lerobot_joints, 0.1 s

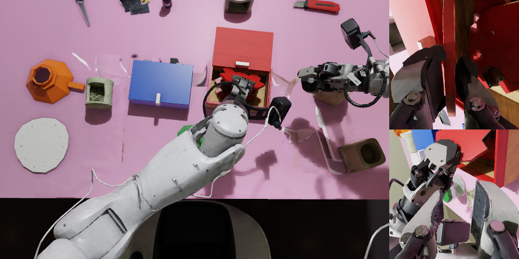R joints -36 -39 40 -63 31 4 69, 498 -249 157, 21 79 -57, -16 -55 -82, 25. L joints 53 -99 -36 -66 137 -33 -40, 504 -116 77, 70 -26 -67, -63 23 -74, 7. Camera 229 3 925, 17 0 -98, 2 -100 0
{"right_j1.pos": -35.9, "right_j2.pos": -39.3, "right_j3.pos": 39.5, "right_j4.pos": -62.8, "right_j5.pos": 31.2, "right_j6.pos": 4.1, "right_j7.pos": 68.6, "right_grip.pos": 21, "left_j1.pos": 53.3, "left_j2.pos": -99.2, "left_j3.pos": -35.6, "left_j4.pos": -65.8, "left_j5.pos": 137.0, "left_j6.pos": -32.7, "left_j7.pos": -39.8, "left_grip.pos": 6}

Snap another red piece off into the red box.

{"right_j1.pos": -35.9, "right_j2.pos": -39.3, "right_j3.pos": 39.5, "right_j4.pos": -62.9, "right_j5.pos": 31.2, "right_j6.pos": 4.1, "right_j7.pos": 68.5, "right_grip.pos": 21, "left_j1.pos": 53.2, "left_j2.pos": -99.0, "left_j3.pos": -35.4, "left_j4.pos": -65.7, "left_j5.pos": 137.0, "left_j6.pos": -32.7, "left_j7.pos": -39.9, "left_grip.pos": 0}
